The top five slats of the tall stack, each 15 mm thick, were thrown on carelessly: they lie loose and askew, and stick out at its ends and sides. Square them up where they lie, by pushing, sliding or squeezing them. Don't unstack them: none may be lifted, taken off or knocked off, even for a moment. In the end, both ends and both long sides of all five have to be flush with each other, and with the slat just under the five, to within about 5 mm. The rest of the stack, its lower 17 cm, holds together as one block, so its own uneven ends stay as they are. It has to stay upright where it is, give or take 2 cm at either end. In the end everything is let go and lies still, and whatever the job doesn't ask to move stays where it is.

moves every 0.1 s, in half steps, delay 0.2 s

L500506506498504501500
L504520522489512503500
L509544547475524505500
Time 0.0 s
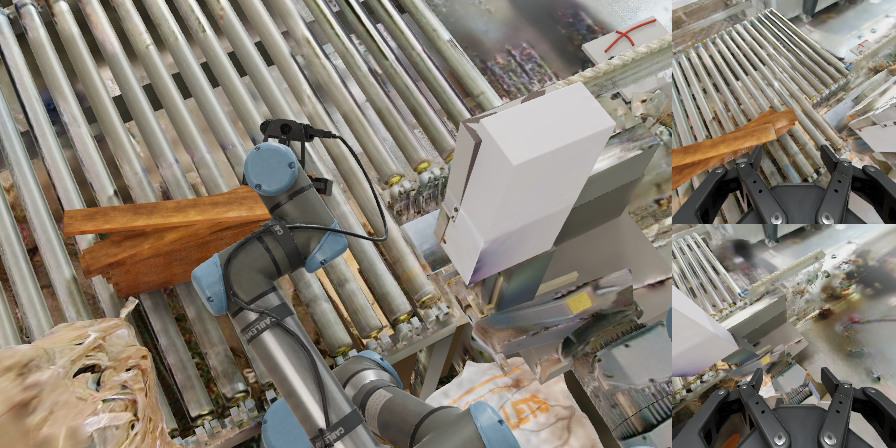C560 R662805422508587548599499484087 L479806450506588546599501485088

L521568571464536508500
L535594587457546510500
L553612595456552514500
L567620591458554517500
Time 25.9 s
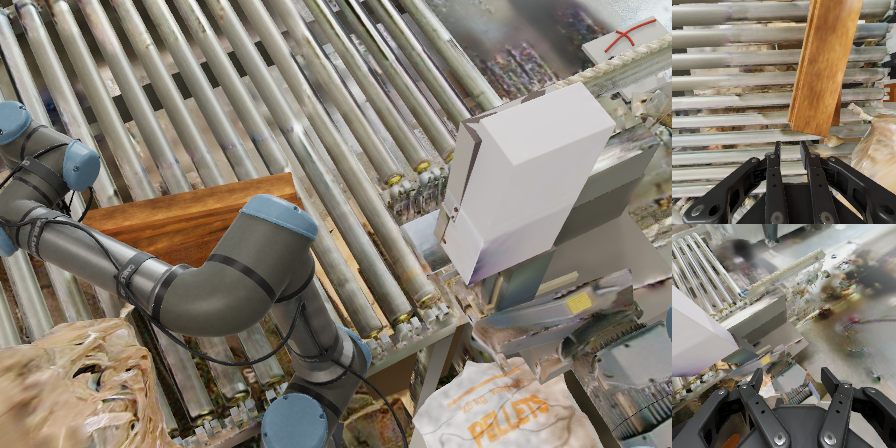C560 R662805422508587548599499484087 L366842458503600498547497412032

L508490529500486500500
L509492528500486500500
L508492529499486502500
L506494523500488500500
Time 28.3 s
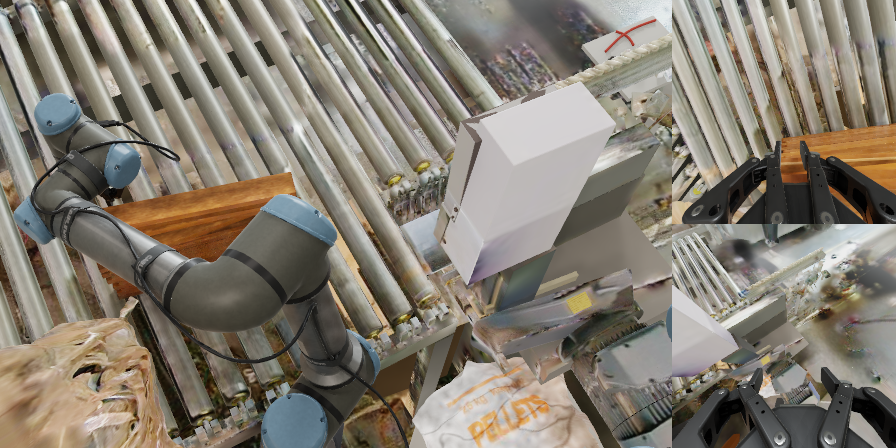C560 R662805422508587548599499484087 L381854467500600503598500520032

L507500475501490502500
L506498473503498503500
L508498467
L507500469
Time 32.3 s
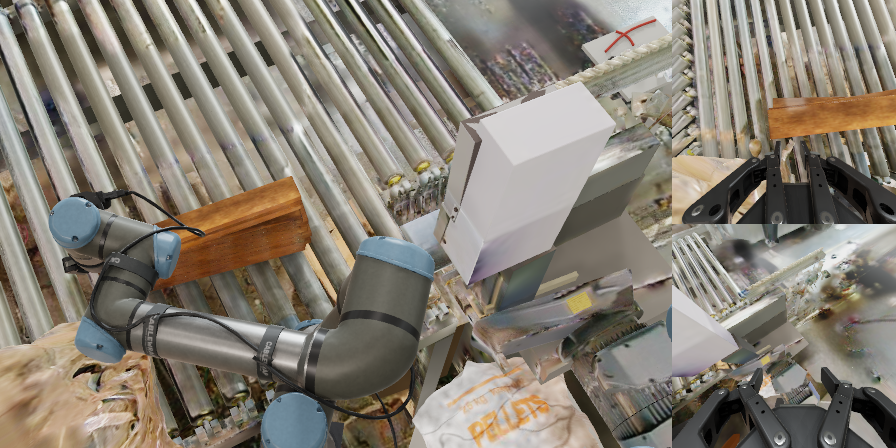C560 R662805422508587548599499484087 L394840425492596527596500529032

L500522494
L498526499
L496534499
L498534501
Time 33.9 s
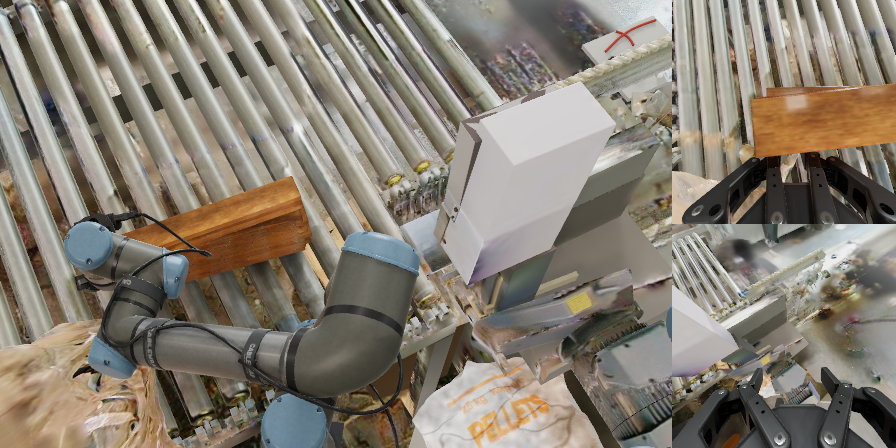C560 R662805422508587548599499484087 L393859428492596525596500529032

L487500530494500498500
L489500530494500498500
L487498530494500498500
L489498530494500498500
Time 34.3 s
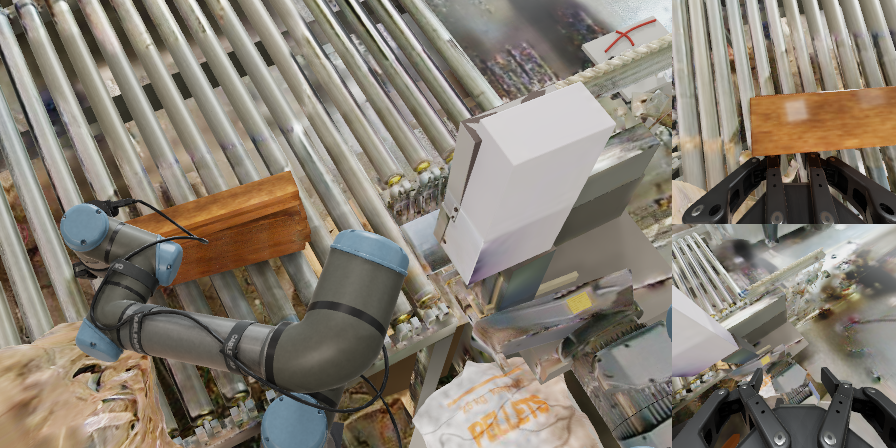C560 R662805422508587548599499484087 L391859434493597523596500529032

L491500522
L493502517
L496500507
L495500503
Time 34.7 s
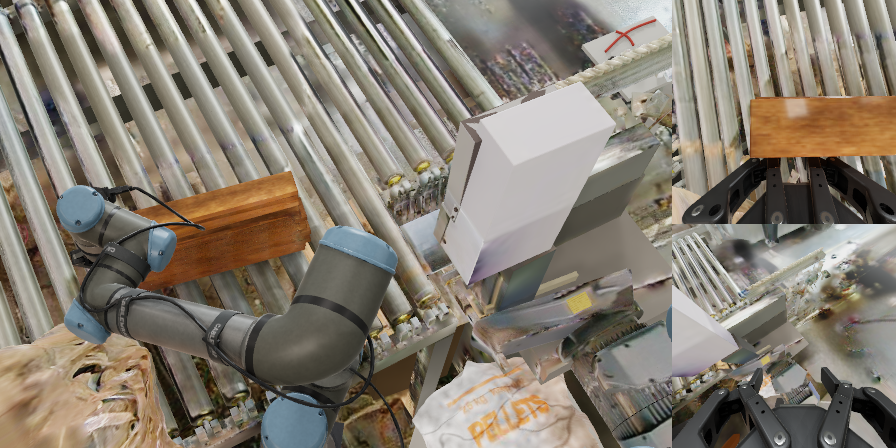C560 R662805422508587548599499484087 L390859438494598520596500529032

L498488491496500499500
L501476484492500498500
L501458482479500494500
L501448488467500492500
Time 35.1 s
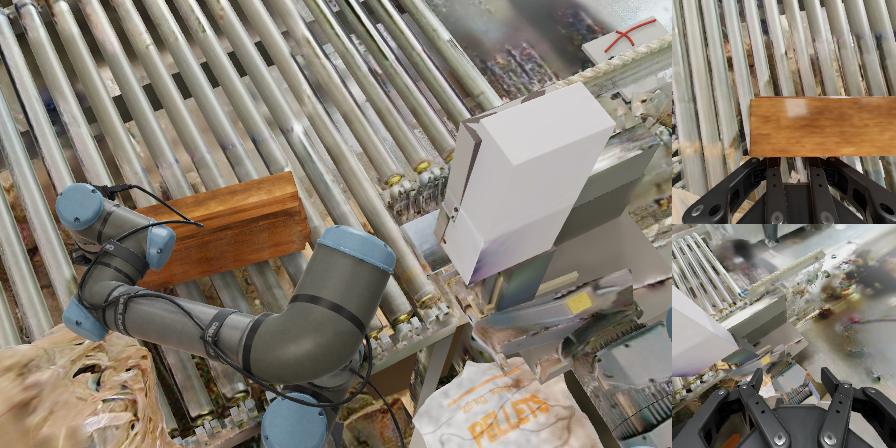C560 R662805422508587548599499484087 L390856437496598517596499529032

L496462505465500492500
L493484517473500492500
L494502515487500496500
L496500505
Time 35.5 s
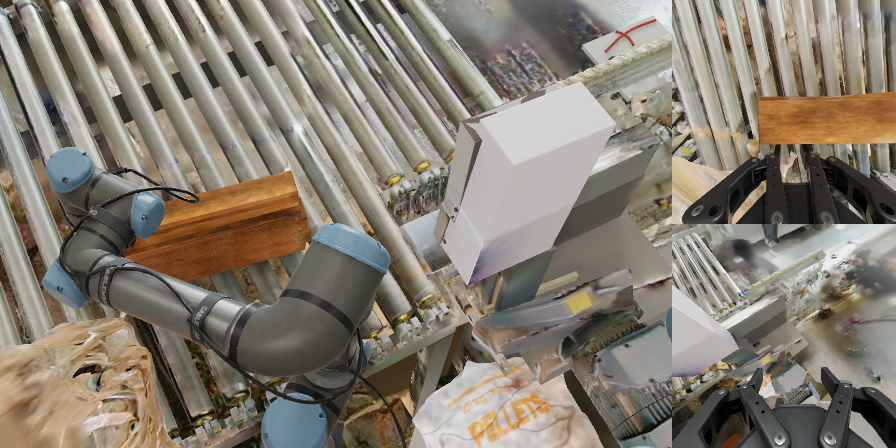C560 R662805422508587548599499484087 L390850438500600499596500529032

L500494492
L502484486
L509440490500506500500
L517400499500512500500
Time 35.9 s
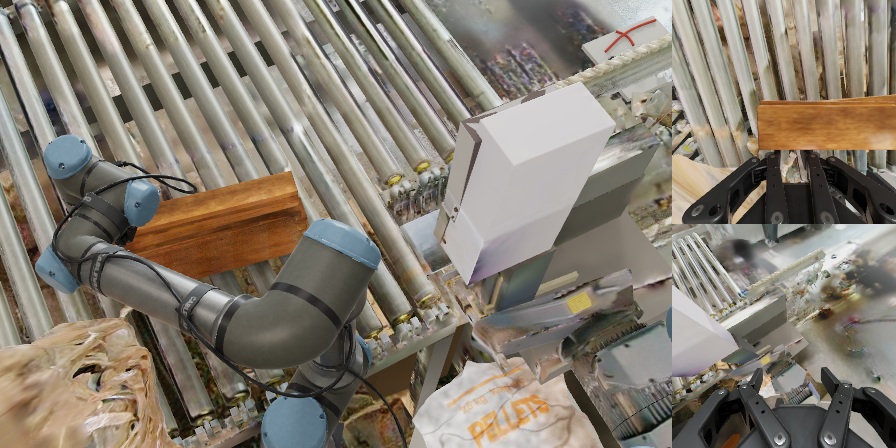C560 R662805422508587548599499484087 L390849437501600497596500529032

L513416504500510500500
L506464502
hold
hold
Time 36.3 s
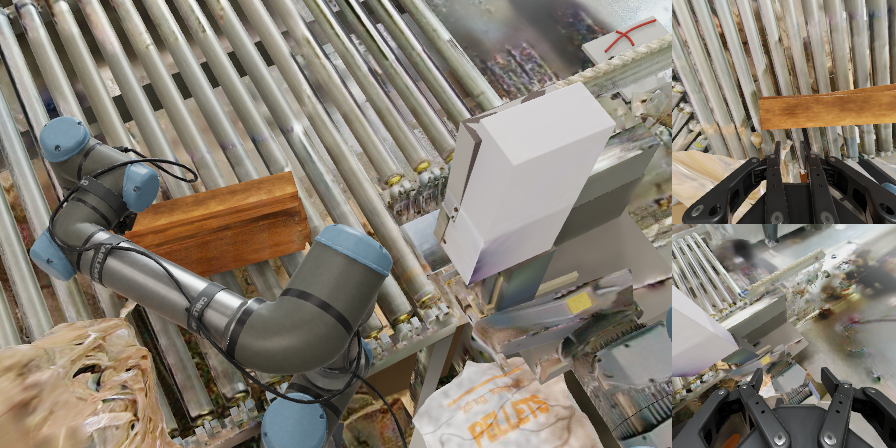C560 R662805422508587548599499484087 L393837437501600497597500524032

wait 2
L498500501500494500500
L495500503500486500500
L494500505500476500500
L494500507499470502500
L493500508499464502500
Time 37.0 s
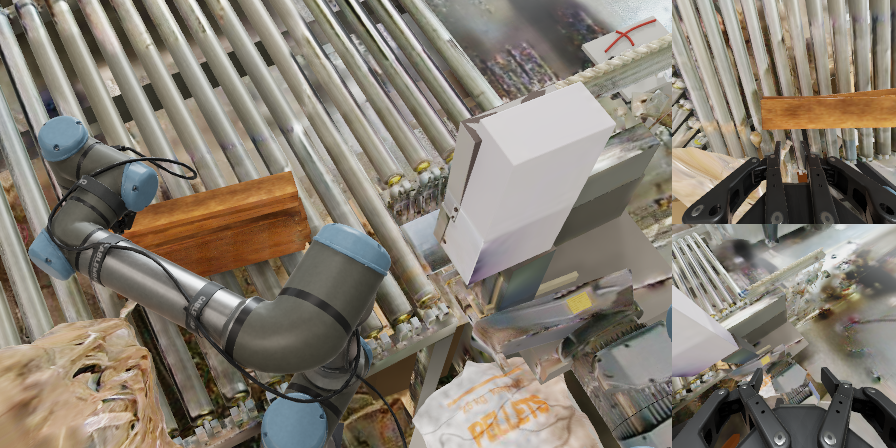C560 R662805422508587548599499484087 L392837438501600497594500534032

L491502510499458502500
L490502512502454501500
L490502512502450501500
L490500514501446502500
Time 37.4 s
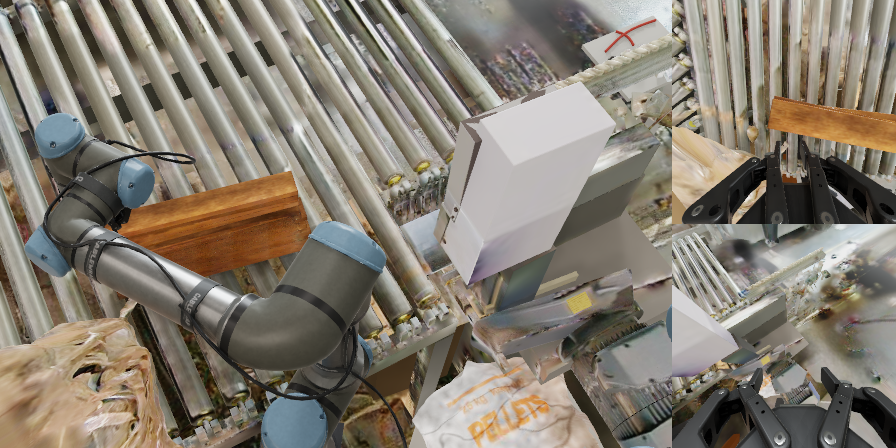C560 R662805422508587548599499484087 L390837439501600497584501554032

L488500513499442502500
L488502513499440502500
L488502513500440500500
L490502514500440500500
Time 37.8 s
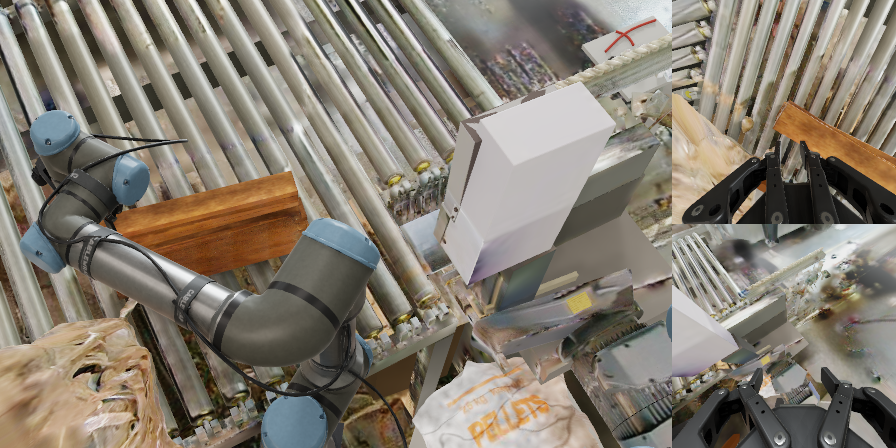C560 R662805422508587548599499484087 L388837442500600498559502580032

L490502514500442500500
L490502514499442502500
L490502514499444502500
L492502514499446502500
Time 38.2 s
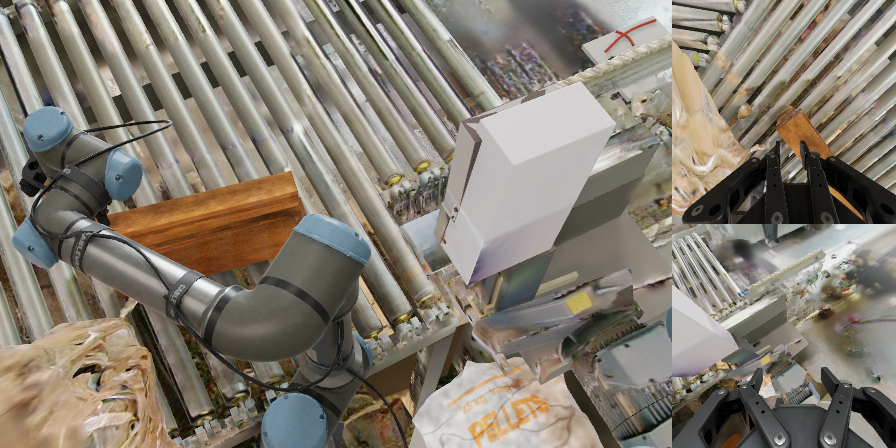C560 R662805422508587548599499484087 L386837444501600498525502597032

L492502512500450500500
L493502510498454499500
L493502508498460499500
L494502507500466500500
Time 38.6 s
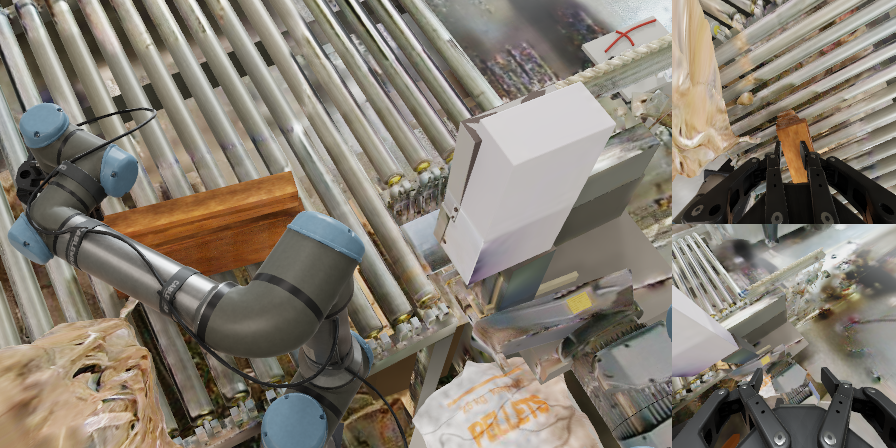C560 R662805422508587548599499484087 L384838446501600498492502600032

L496502505500472500500
L496500505500480500500
L497500503500488500500
hold
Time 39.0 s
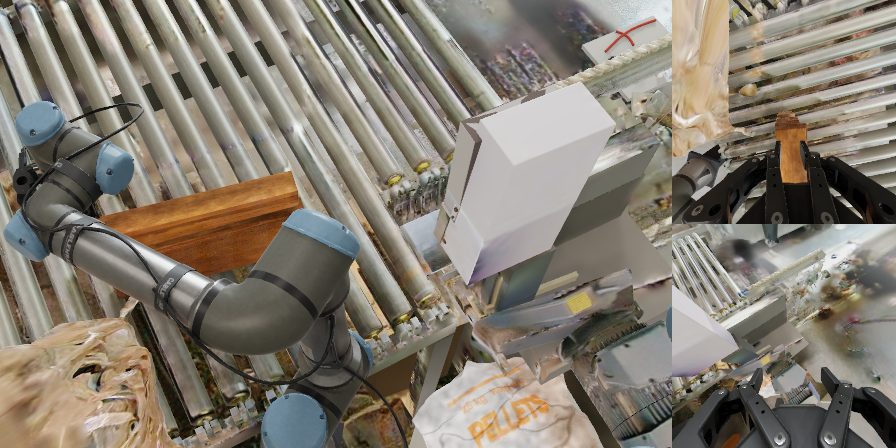C560 R662805422508587548599499484087 L383838447501600497473503596032

hold
hold
hold
hold
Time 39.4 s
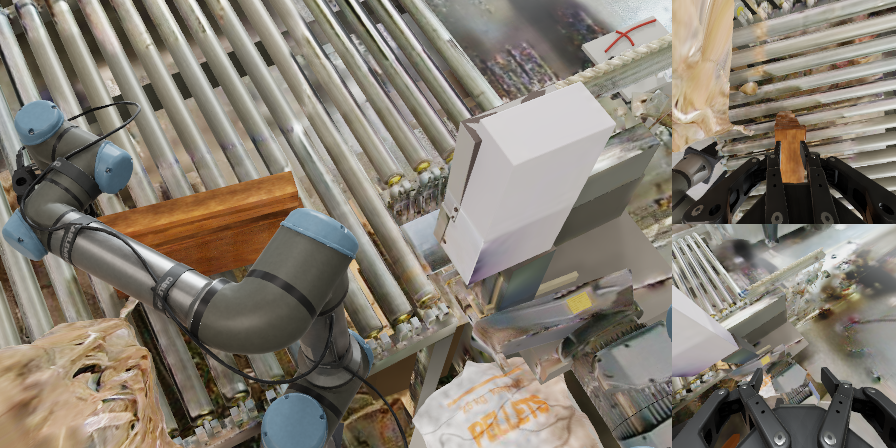C560 R662805422508587548599499484087 L383838448501600498472503596032

L502504499500500500540
L501508498500498500540
L501510498500498500540
L501512498500500500540
L501514498500500500531
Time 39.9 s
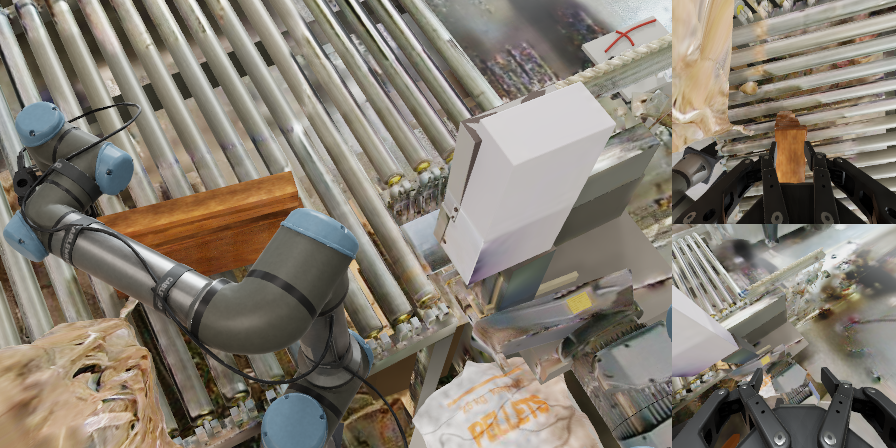C560 R662805422508587548599499484087 L383839447501600498471503596057

L501516498500500500519
L501520498500500500507
L501528496
L501532496
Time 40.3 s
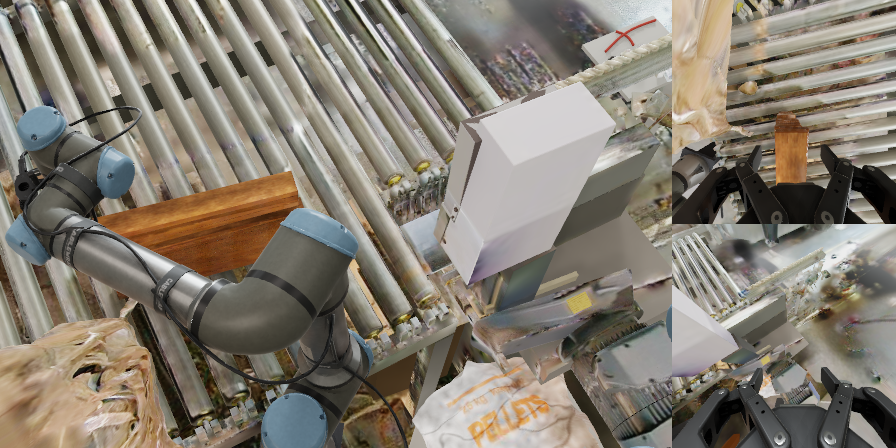C560 R662805422508587548599499484087 L383842447501600498471503596088

L501532496
L501532496
L501534496
L501524498
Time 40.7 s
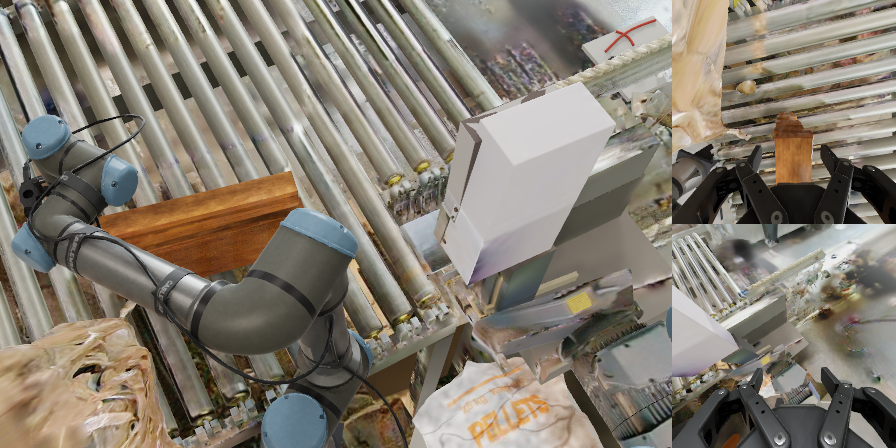C560 R662805422508587548599499484087 L383847446501600498471503596088

L500516500
L500508500
L500508500
hold
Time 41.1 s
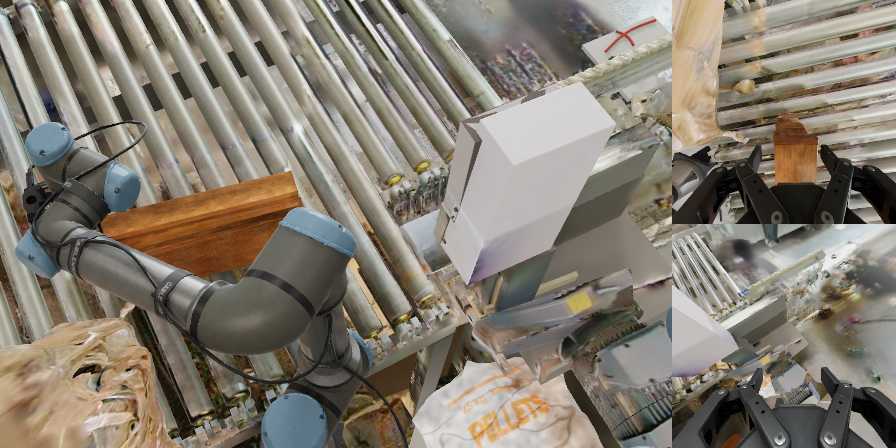C560 R662805422508587548599499484087 L383851446501600498471503596088

L500502500500500500460
L500500500500500500460
L500500500498500499460
L500500500498500499475
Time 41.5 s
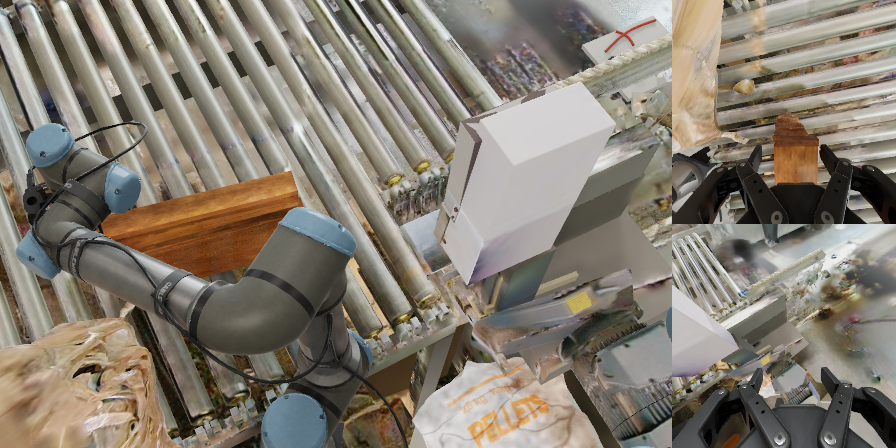C560 R662805422508587548599499484087 L383851446501600498471503596072

L500500500500500500489
L500500500500500500493
L500500500500500500493
L501500498500500500493
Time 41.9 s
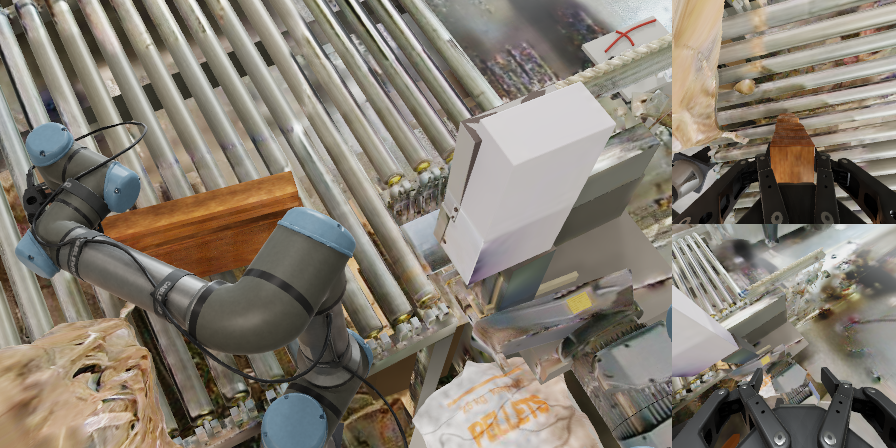C560 R662805422508587548599499484087 L383851446501600497471503596053

L501500498
L500500500
hold
hold
